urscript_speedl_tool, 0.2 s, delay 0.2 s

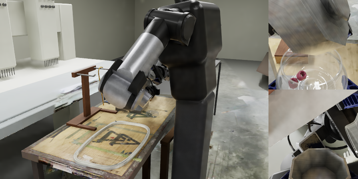R 83 302 1207, -42 -12 -90, 46 83 -33, 58. L 79 381 1201, 25 21 94, 97 0 -26, 72. Camera 497, 0 30 95, 100 0 0

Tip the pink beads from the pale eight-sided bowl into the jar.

speedl(in_tool([0.004, -0.001, -0.003, 0.04, -0.01, 0.12]), a=5) # right
rq_move(129) # right
speedl(in_tool([0.000, 0.000, 0.000, 0.00, 0.00, 0.00]), a=5) # left
rq_move(177) # left
